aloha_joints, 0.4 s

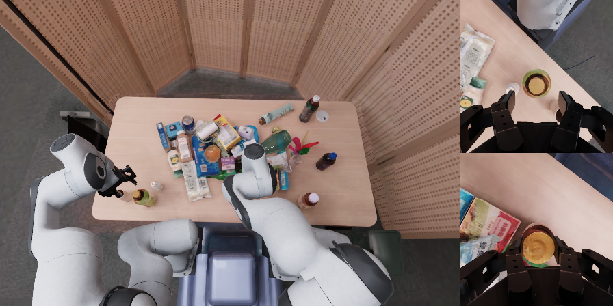R joints -6 -27 48 -166 29 135 114, 245 -80 126, -12 -8 -99, -57 82 0, 38. L joints 14 -45 29 -159 18 102 117, 187 430 257, -17 -17 -97, -70 72 0, 57. Camera 3 18 1154, 36 1 -93, 3 -100 0
[0.241, -0.789, 0.503, -2.767, 0.307, 1.781, 2.043, 0.67, -0.111, -0.473, 0.840, -2.899, 0.506, 2.352, 1.995, 0.45]

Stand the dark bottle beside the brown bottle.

[0.232, -0.787, 0.517, -2.768, 0.317, 1.786, 2.040, 0.67, -0.100, -0.597, 0.806, -2.873, 0.526, 2.207, 1.961, 0.00]
